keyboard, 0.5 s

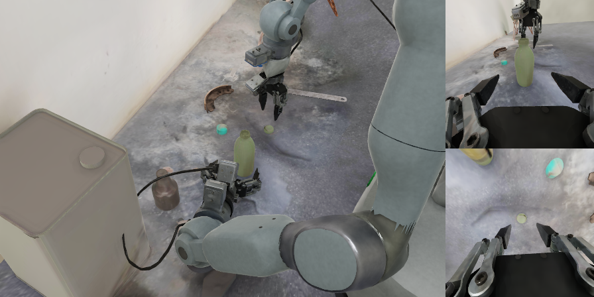R 136 819 940, 0 100 0, -59 0 81, 56. L 36 798 716, 26 27 93, 96 0 -27, 101. Camera 890, 0 72 70, 100 0 0

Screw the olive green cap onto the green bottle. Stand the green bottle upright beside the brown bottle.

R> d1 f22 L> d8 f13 w24
